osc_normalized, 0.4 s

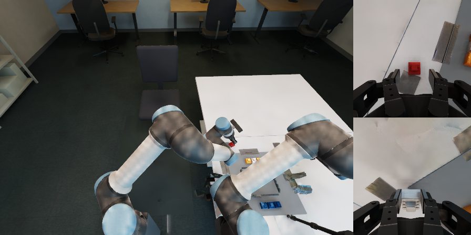R 500 -703 53, 24 32 -92, -81 58 0, 29. L 551 -331 109, 22 -45 -87, -90 -44 0, 47. Camera -82 32 1067, 64 2 -76, 4 -100 0

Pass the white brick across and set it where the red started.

[-0.037, -0.055, -0.007, 0.002, 0.006, -0.057, 0.99, 0.000, 0.000, 0.000, 0.000, 0.000, 0.000, -0.11]
